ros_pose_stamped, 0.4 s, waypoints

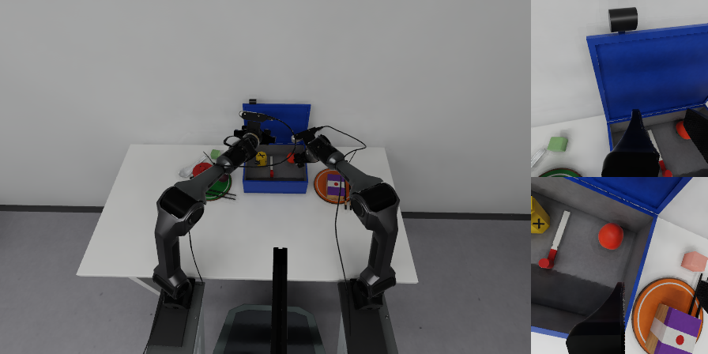R 465 -150 138, 48 -4 -87, 30 -93 21, 77. L 508 49 242, 83 -17 -52, -22 -98 -3, 50. Camera -194 15 988, 55 1 -83, 1 -100 -1
right_pose: {position: {x: 0.4647, y: -0.1500, z: 0.1382}, orientation: {x: 0.953, y: 0.172, z: 0.242, w: 0.064}}
right_gripper: {position: 0.0769}
left_pose: {position: {x: 0.5079, y: 0.0491, z: 0.2419}, orientation: {x: 0.867, y: -0.101, z: 0.486, w: 0.041}}
left_gripper: {position: 0.0497}

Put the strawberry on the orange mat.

right_pose: {position: {x: 0.5057, y: -0.0824, z: 0.1054}, orientation: {x: 0.913, y: 0.301, z: 0.243, w: 0.127}}
right_gripper: {position: 0.0770}
left_pose: {position: {x: 0.5336, y: 0.0742, z: 0.3187}, orientation: {x: 0.794, y: -0.007, z: 0.607, w: 0.004}}
left_gripper: {position: 0.0500}
